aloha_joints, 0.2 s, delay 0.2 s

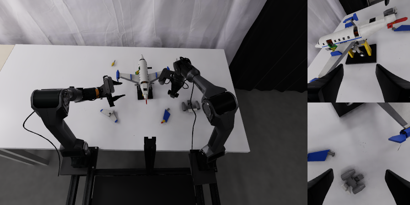R joints 16 104 -77 -4 61 -43, 349 -158 134, 16 -2 -99, 92 -37 15, 97. L joints 2 100 -35 80 -57 -5, 333 139 126, 46 -78 -44, -86 -27 -43, 60. Camera -191 -29 918, 49 -1 -87, 2 -100 2
[0.031, 1.753, -0.616, 1.400, -0.988, -0.094, 0.60, 0.286, 1.812, -1.352, -0.075, 1.072, -0.743, 0.97]

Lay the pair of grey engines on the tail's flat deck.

[0.031, 1.753, -0.616, 1.400, -0.988, -0.094, 0.60, 0.241, 1.820, -1.227, -0.143, 1.025, -0.950, 0.99]
